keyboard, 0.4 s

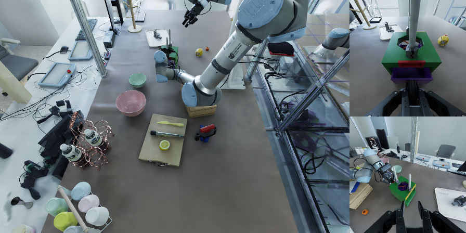R 86 709 1400, -63 71 -32, -44 1 90, 42. L -58 932 1164, 10 77 63, 99 0 -16, 23. Camera 1000, 1 81 59, 100 -1 0

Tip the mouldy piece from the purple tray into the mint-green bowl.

L> a12 r3 s79 x23
